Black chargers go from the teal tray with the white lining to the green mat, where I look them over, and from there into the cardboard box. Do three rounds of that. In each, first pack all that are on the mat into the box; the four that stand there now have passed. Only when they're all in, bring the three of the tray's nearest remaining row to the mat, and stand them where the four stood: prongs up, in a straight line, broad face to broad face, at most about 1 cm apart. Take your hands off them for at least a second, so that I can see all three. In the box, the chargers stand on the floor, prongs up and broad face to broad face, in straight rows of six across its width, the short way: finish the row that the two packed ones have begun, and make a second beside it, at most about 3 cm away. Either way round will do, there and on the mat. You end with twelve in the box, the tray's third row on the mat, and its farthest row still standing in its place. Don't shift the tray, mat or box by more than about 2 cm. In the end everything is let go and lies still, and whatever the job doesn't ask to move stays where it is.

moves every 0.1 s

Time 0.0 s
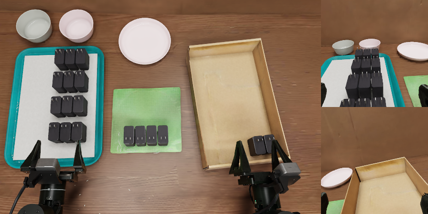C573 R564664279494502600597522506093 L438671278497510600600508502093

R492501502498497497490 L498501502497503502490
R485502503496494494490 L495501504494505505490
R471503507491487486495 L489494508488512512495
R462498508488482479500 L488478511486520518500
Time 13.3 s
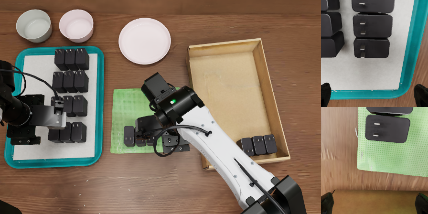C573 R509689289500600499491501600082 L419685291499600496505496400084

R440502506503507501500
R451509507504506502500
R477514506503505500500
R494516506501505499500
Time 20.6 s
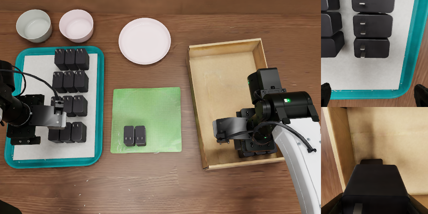C573 R561680284501600498495502600056 L419685291499600496505496400083

R514530490493492500490
R505523490493493500490
R502519490493496500490
R502515491494497500490
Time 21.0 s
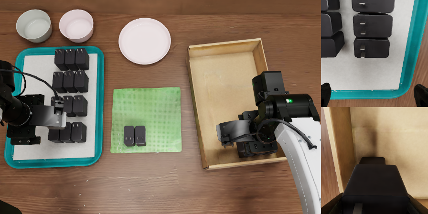C573 R563684284501600496490504599056 L419685291499600496505496400083

R502513492495498500490
R501513492495498500490
R501513491495499500490
R501510493496499500490
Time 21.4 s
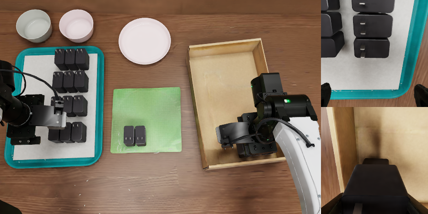C573 R563686282501600493489507599056 L419685291499600496505496400083

R501505496
R500502499
hold
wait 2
R491505499500498500490
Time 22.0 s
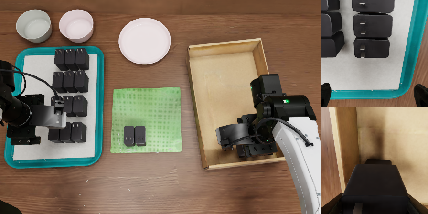C573 R564687282501600492488508599056 L419685291499600496505496400083

R482510498500497500490
R483527497
R487541497
R498544495498503500490
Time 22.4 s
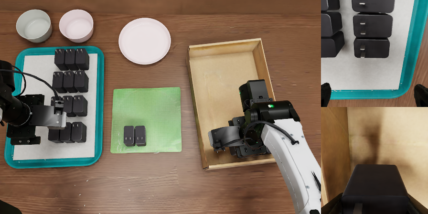C573 R560697283502600494485506599056 L419685291499600496505496400083

R504540494497504500490
R504525497498504500490
R503516498499503500490
R501506499
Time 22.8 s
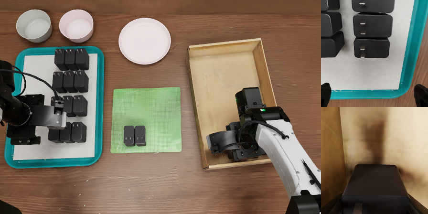C573 R561706281502600492486508599056 L419685291499600496505496400083

hold
hold
hold
R500493505503502500514
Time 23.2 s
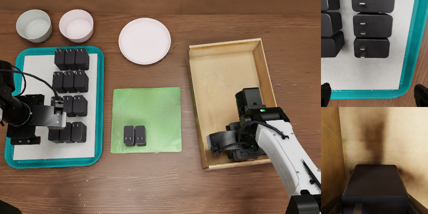C573 R561707282502600492486508599057 L419685291499600496505496400083

R499486511506502501508
R498475511506502501500
R496463511507501501500
R485441512508500501500
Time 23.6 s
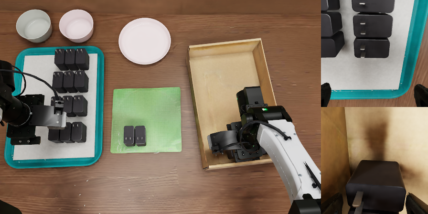C573 R561704281502600491487509599063 L419685291499600496505496400083

R475425512509499501500
R446444515508500502500
R422471516507502502500
R408491510504505502520
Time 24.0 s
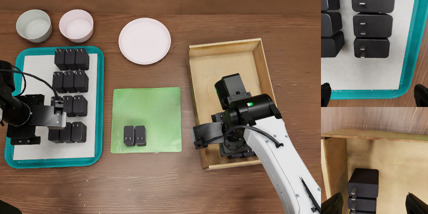C573 R544688285501600497482503598068 L419685291499600496505496400083

R406498506501509502520
R406496507502512502509
R405492508504512502500
R408492507504512503500
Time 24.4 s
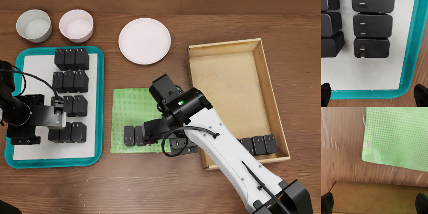C573 R513689287501600498485502599082 L419685291499600496505496400083

R411493507504511502500
R426500506503510502500
R438507505503508502500
R468514505502507500500
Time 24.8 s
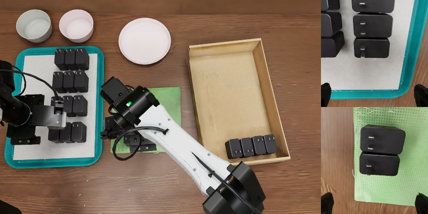C573 R490692289500600499491501600082 L419685291499600496505496400083

R489518506501507499500
R499511506501505499500
R501506503501504499500
R502505501
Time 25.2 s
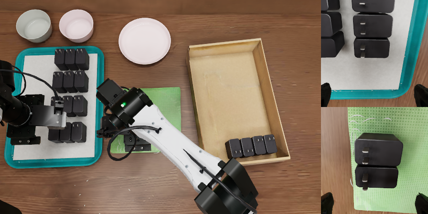C573 R488694290500600500495500600082 L419685291499600496505496400083

R502504501
R502503502
R501502502
R501502502
R501502502
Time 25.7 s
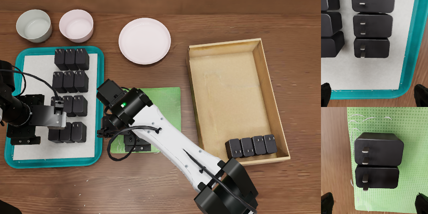C573 R488695290500600500496500600082 L419685291499600496505496400083

R501502502
R501502501
hold
hold
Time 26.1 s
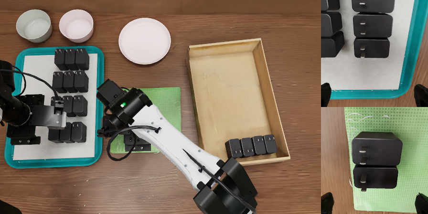C573 R489695290501600500497500600082 L419685291499600496505496400083

hold
hold
R500507500
R500514500
R501524499
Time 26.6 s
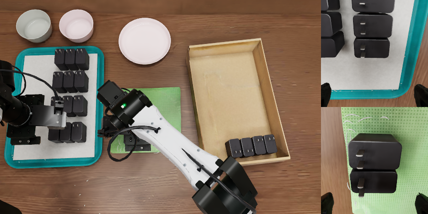C573 R488697290500600501497499600082 L419685291499600496505496400083

R501530498
R502526498
R502518497
R501507499
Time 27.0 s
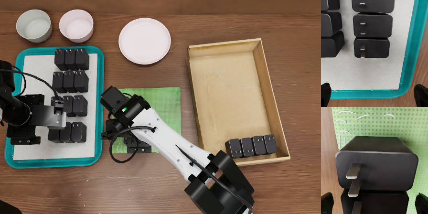C573 R489706290501600500497500600082 L419685291499600496505496400083

hold
hold
hold
R496494500501499501460
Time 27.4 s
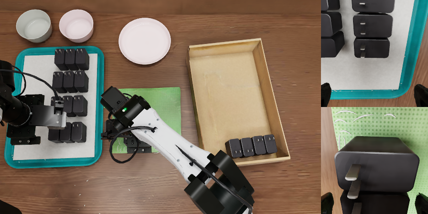C573 R489707290501600500497500600082 L419685291499600496505496400083

R493488501502499502460
R493488501502499502479
R493488502502499503486
R493488503502499503486
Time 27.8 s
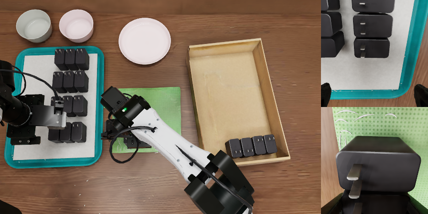C573 R489707290501600500497500600056 L419685291499600496505496400083

R494488502502499503486
R497476504503499503490
R501464506504500504490
R509442506504500505490
R516421507505499506490
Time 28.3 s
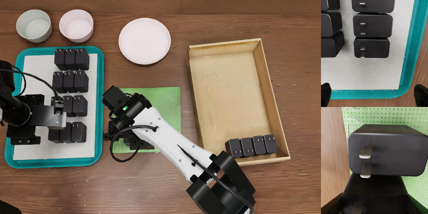C573 R493702288505600496498504600056 L419685291499600496505496400083

R534413504505498507490
R547417500505495508490
R563440495504494506490
R573465490502492505490
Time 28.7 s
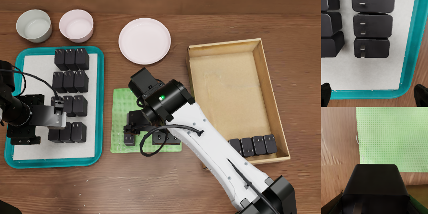C573 R511681288502600499499501600056 L419685291499600496505496400083

R579484486499491503490
R580491486498489502490
R574492487499489503490
R570493488500488504490
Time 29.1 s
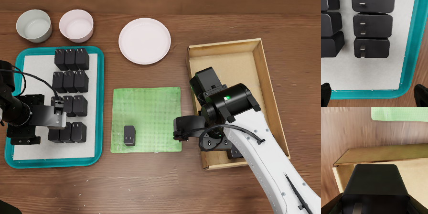C573 R540680284504600494498506600056 L419685291499600496505496400083

R556500490501488504490
R544506492502489503490
R523514493500490502490
R510518494497492502490
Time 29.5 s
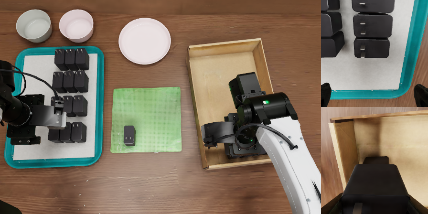C573 R554684282503600493493507600056 L419685291499600496505496400083

R502511496498493502490
R500506497498495502490
R499503498499496502490
R499502498499497502490
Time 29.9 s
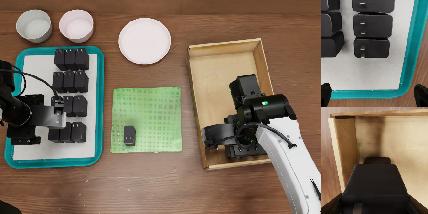C573 R555686281503600492490508599056 L419685291499600496505496400083

R499501498
R499501498
R498501498
R498501498
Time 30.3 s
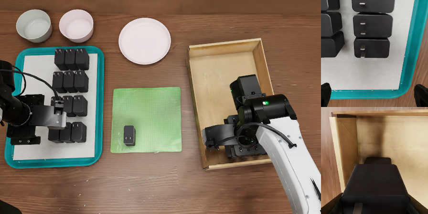C573 R555686281502600492488508599056 L419685291499600496505496400083

R498500499
hold
hold
hold
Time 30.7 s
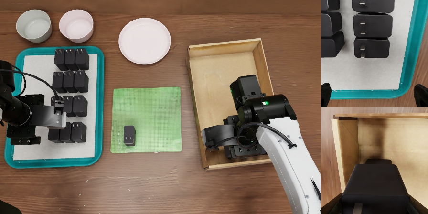C573 R554687281501600491488509599056 L419685291499600496505496400083

hold
hold
R491505498500499499490
R483511497500498499490
R485528496
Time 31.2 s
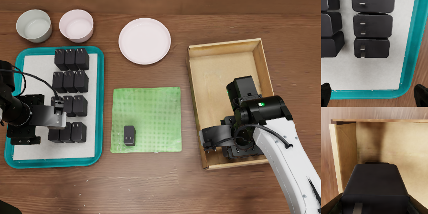C573 R552689281501600493486507599056 L419685291499600496505496400083

R489543496
R500546495498502499490
R506541495497504499490
R506527497498503499490
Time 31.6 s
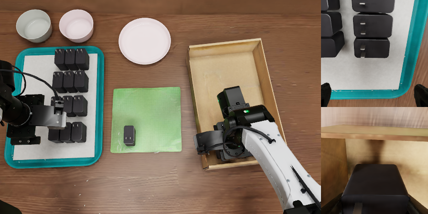C573 R552703281501600493486508599056 L419685291499600496505496400083

R505517498499503499490
R503508498
R502504499
R501502500
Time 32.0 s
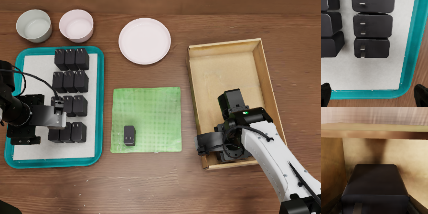C573 R552706280501600492487508599056 L419685291499600496505496400083

hold
hold
R500494505503501500514
R498487511506501501508
R497475510506501501505
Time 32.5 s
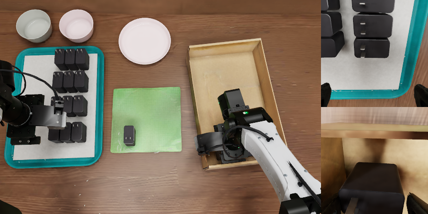C573 R552706280501600492487508599064 L419685291499600496505496400083

R495464510507500501500
R485441511508500502500
R474426511509499502500
R445445514508501502500
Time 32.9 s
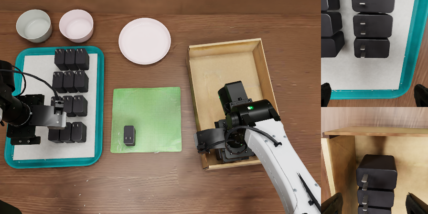C573 R550694280502600491487509599063 L419685291499600496505496400083

R421472515506503502500
R409492510503506501519
R408501506500509500519
R408498507502511501510
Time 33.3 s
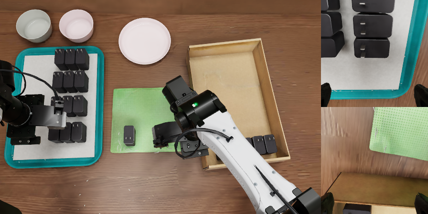C573 R519689285501600496484504599082 L419685291499600496505496400083

R406494508504512502500
R409493507505512502500
R412494506504511502500
R427501506504510501500
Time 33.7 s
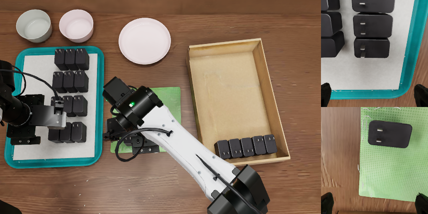C573 R490689288499600499491501600082 L419685291499600496505496400083

R440508506504508501500
R469516507502507499500
R490519509502507498500
R500512508502505498500
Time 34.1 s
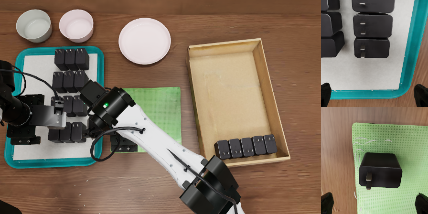C573 R479694289500600498497502600082 L419685291499600496505496400083

R501505505502503499500
R503504503501502498500
R503504503501502498500
R503503503502502498500
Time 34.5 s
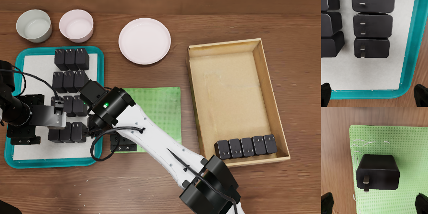C573 R479695289499600499498501600082 L419685291499600496505496400083

R503503503502501498500
R503503503501501498500
R502501502
R501501502
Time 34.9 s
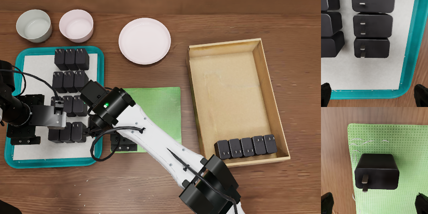C573 R480695290500600499498501600082 L419685291499600496505496400083

R501501502
hold
hold
hold
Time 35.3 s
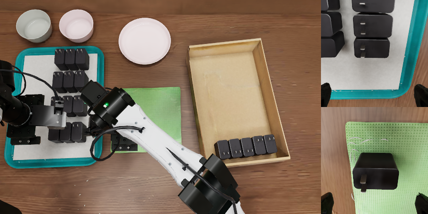C573 R480696290501600500499501600082 L419685291499600496505496400083

R499498501
R499498501
R498498501
R499498500
R498498501
R499498500
R499498500
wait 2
R499504500
R499510500
R500515499
R503521497
R506519494498500497500
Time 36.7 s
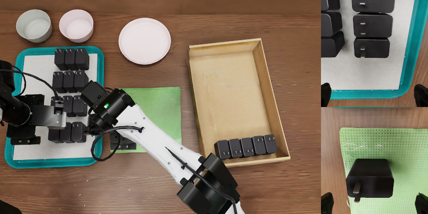C573 R479698291499600501499499600082 L419685291499600496505496400083

R506513494498500497500
R505509495
R505508496
R505508496
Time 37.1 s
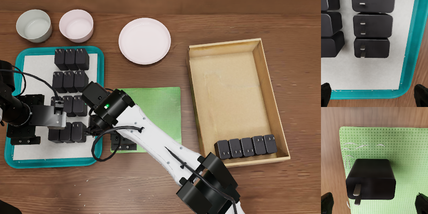C573 R479699291499600501499499600082 L419685291499600496505496400083

R505508496
R504512496
R502515498
R502517498
